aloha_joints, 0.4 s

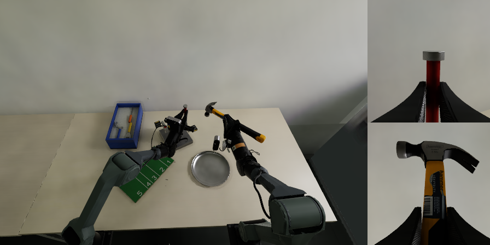R joints 4 80 -30 -6 -45 -87, 398 -257 301, 99 16 3, -3 0 100, 26. L joints -41 144 -95 -18 -57 15, 531 -84 211, 88 -42 22, -42 -91 -2, 13. Camera -111 -55 895, 64 -2 -77, -4 -100 0
[-0.709, 2.508, -1.665, -0.312, -0.993, 0.255, 0.13, 0.074, 1.399, -0.524, -0.113, -0.786, -1.515, 0.26]

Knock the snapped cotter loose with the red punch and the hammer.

[-0.669, 2.291, -1.501, -0.295, -0.805, 0.243, 0.08, -0.090, 1.275, -0.376, -0.239, -0.776, -1.431, 0.00]
